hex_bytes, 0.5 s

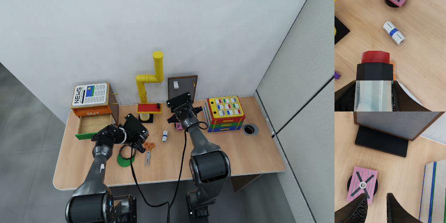R 69 786 498, 8 86 50, 93 -24 26, 23. L -139 782 374, 36 87 35, 69 1 -73, 36. Camera 916, -2 83 55, 100 2 0

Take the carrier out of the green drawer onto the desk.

80E82380D7E57E9811C498A5AD1A1F5ED80CB94B3A
